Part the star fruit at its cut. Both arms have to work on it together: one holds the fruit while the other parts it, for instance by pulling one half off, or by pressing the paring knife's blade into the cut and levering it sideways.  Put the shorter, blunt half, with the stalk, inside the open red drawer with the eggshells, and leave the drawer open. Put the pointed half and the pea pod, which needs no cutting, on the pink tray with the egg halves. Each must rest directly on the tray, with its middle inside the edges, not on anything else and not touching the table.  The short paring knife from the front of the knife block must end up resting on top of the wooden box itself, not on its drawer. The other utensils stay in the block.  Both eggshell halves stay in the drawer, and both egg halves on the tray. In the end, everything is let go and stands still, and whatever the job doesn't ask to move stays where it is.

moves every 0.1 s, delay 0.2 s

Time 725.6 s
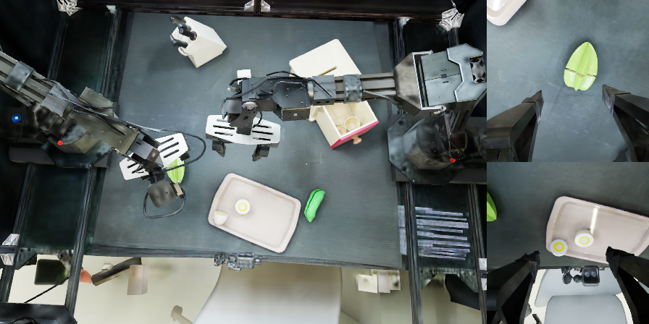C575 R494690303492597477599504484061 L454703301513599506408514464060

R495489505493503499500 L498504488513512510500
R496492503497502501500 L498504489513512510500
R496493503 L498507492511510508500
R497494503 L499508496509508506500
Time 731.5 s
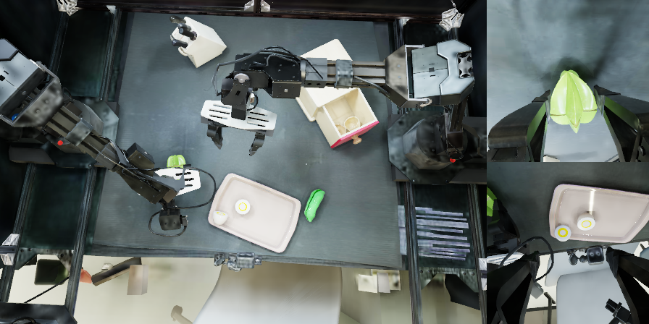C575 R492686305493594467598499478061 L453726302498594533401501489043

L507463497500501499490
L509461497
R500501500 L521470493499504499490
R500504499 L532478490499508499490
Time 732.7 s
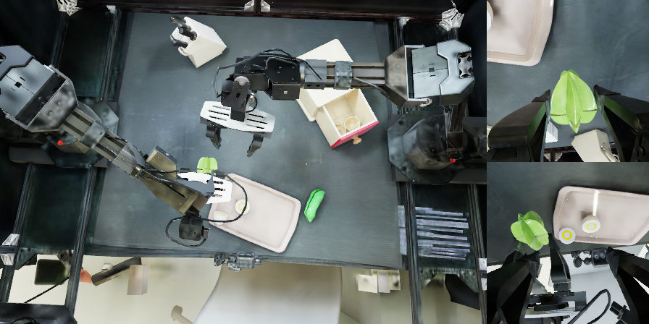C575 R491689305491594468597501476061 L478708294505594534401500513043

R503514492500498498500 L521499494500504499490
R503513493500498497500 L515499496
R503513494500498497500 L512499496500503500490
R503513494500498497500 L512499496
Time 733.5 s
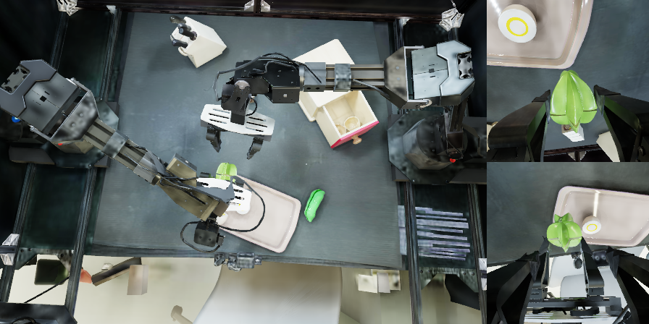C575 R491690304491594468597501477061 L487708292507594533402501520043

R503515494500498497500 L508498498
R504515494500498497500 L506498499
R504514495500498497500 L504499499
R504514495500498497500 L503499498
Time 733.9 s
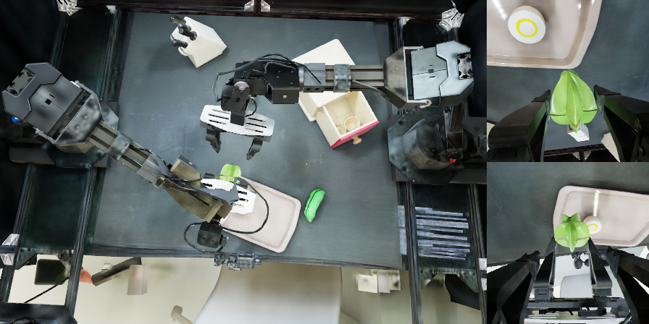C575 R491691304491594468597502477061 L489708291508594533402501522043

R504513495500498497500 L503499498
R504513495500498497500 L503499498
R504513495500498497500 L503498498
R504513495500498497500 L503498498
R504513495500498497500 L503499499
R504513495500498497500 L502500499
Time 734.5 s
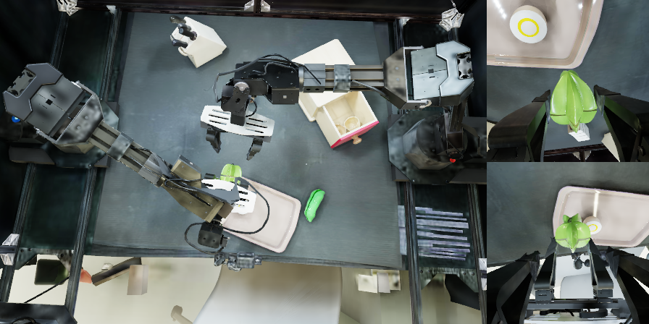C575 R491691304491594468597502477061 L489708291508594533402501522043

R504513495500498497500
R504513495500498497500
R502510496
R501506497
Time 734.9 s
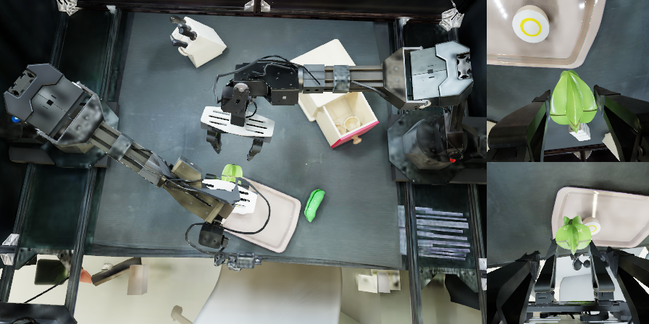C575 R492693303492594468597500477061 L490708291509594533402501522043

R501504499
R500502499
hold
hold
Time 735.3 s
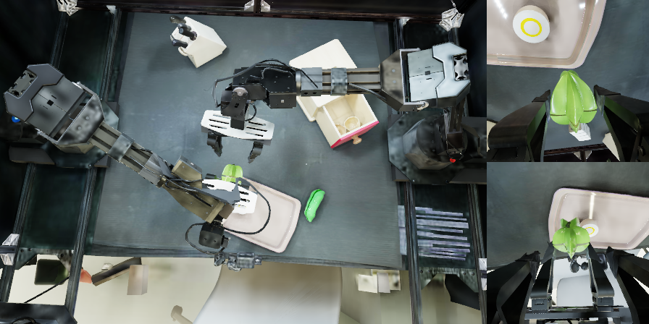C575 R492694303494594467598499478061 L490708291509594533402501522043

hold
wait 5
R500506498
R499512494500499500500
R499523488500498500500
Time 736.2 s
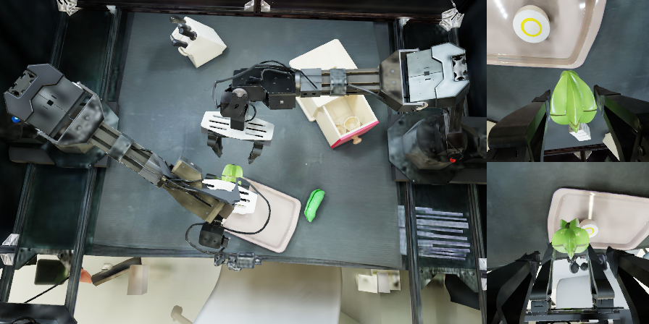C575 R492694302494594467598499478061 L490708291509594533402501522043

R499531485500497500500
R499529487
R500522491
R500513495
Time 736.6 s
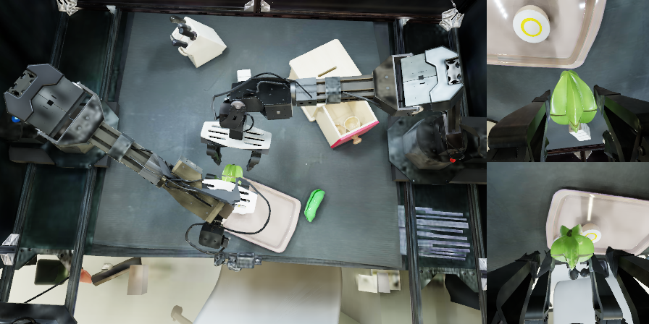C575 R491703298494594467598500481061 L490708291509594533402501522043

R501510497
R502506499
R501503500
R501502500500500499460
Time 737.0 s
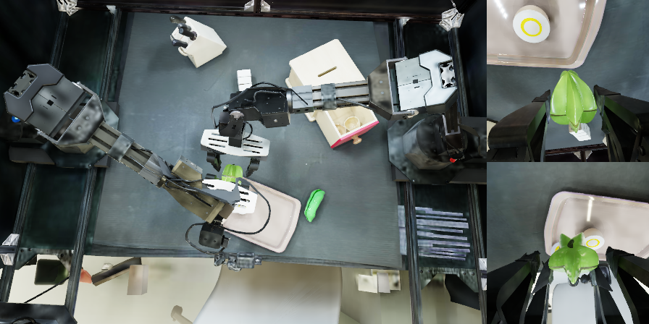C575 R491706297494594467598500481061 L490708291509594533402501522043

R501502500500500499460
R501501500500500500460
R500501500500500500460
R501501500500500500460
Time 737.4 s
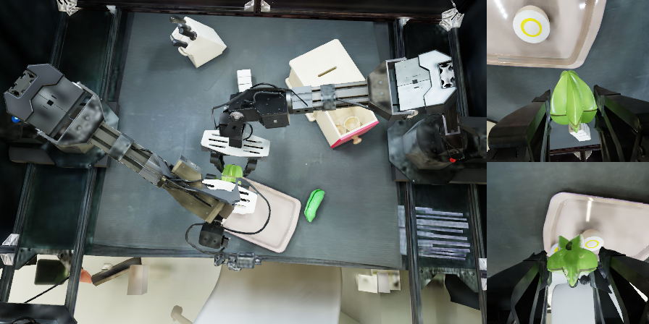C575 R491706297494594467598499481047 L490708291509594533402501522043

R501501502 L499500499
R501501503 L499500497
R502501509 L499500492
R503500513 L498501488
R515495518502498500490 L503500486500502500490
R528491524504496500490 L507499483500505500490
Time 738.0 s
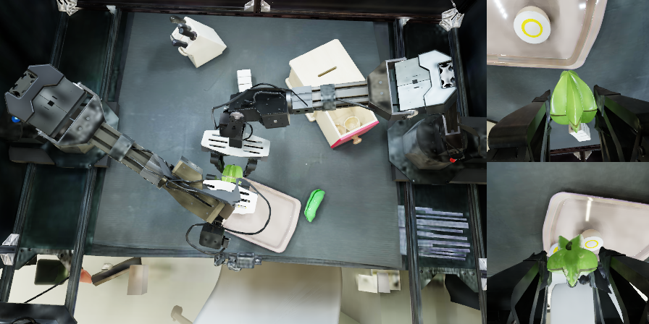C575 R491707296495594467598500483047 L490708290508594533402501521043

R527489525505496501490 L505500483499505501490
R529485521505496502490 L507500487500505501490
R534484516506494502490 L512500493500504500490
R538482515507493502490 L516499495500504500490
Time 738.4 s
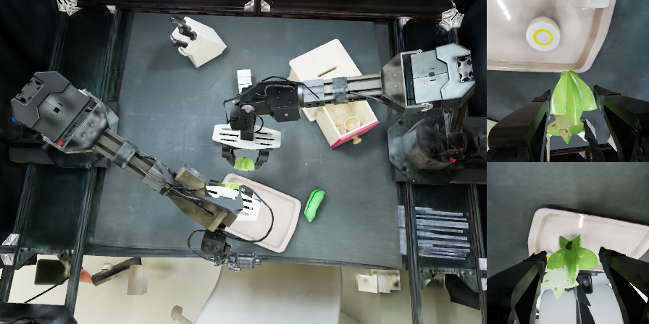C575 R500705302498596471599499489047 L492708286510594533403501525043

R525486511505496502490 L511499497500503500490
R525488512505495502490 L511499499500503500490
R531487513505494502490 L514499499500504500490
R537485515506493502490 L517498500500504500490
